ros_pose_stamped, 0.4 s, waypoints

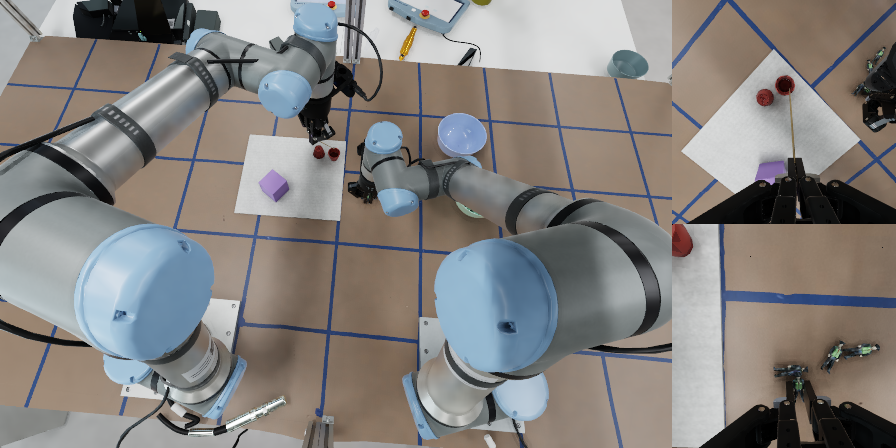R 458 -85 14, -1 0 -100, 7 -100 0, 13. L 534 79 190, -6 6 -100, -70 -72 0, 2. Camera 60 -9 883, 33 2 -94, 8 -100 1
right_pose: {position: {x: 0.4578, y: -0.0849, z: 0.0143}, orientation: {x: 0.999, y: 0.035, z: -0.003, w: 0.000}}
right_gripper: {position: 0.0128}
left_pose: {position: {x: 0.5341, y: 0.0788, z: 0.1905}, orientation: {x: -0.925, y: 0.377, z: 0.040, w: 0.015}}
left_gripper: {position: 0.0022}

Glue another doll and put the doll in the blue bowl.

right_pose: {position: {x: 0.4592, y: -0.0848, z: 0.0421}, orientation: {x: 0.994, y: 0.113, z: -0.001, w: -0.002}}
right_gripper: {position: 0.0001}
left_pose: {position: {x: 0.5397, y: 0.0789, z: 0.1855}, orientation: {x: -0.925, y: 0.377, z: 0.040, w: 0.015}}
left_gripper: {position: 0.0000}
